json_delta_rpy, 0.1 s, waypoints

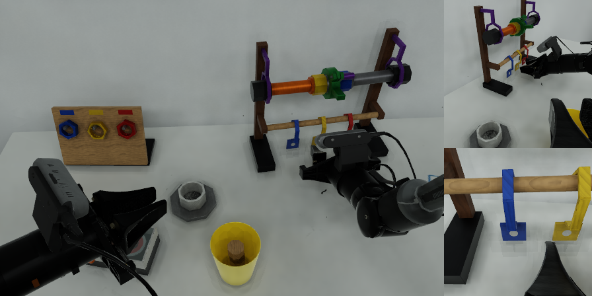R 524 -158 39, 94 12 -33, 12 -99 -1, 39. L 288 133 202, 61 -78 -17, -79 -61 0, 19. Camera 10 33 579, 70 2 -71, -1 -100 -4

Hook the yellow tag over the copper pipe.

{"right": {"position": {"x": 27.5, "y": 4.4, "z": -4.8}, "rotation": {"roll": 0.3, "pitch": 0.1, "yaw": -0.4}, "grip": 0.40}, "left": {"position": {"x": 0.0, "y": -0.1, "z": 0.4}, "rotation": {"roll": 0.0, "pitch": 0.2, "yaw": 0.0}, "grip": 0.20}}
